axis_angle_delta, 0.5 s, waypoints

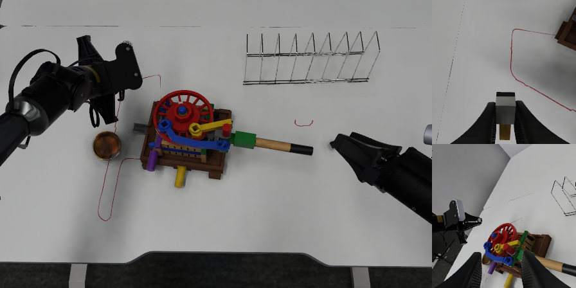R 255 -202 294, 71 65 -26, 35 -64 -68, 33. L 455 215 153, 59 -6 -80, -78 -27 -56, 14. Camera -7 -10 853, 42 1 -91, 2 -100 -1

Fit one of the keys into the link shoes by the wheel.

right position: 0.0 0.0 0.0; gripper: 3.4
left position: 0.9 -5.4 5.0; rotation: -0.71 -0.71 -0.02 25.1; gripper: 0.0
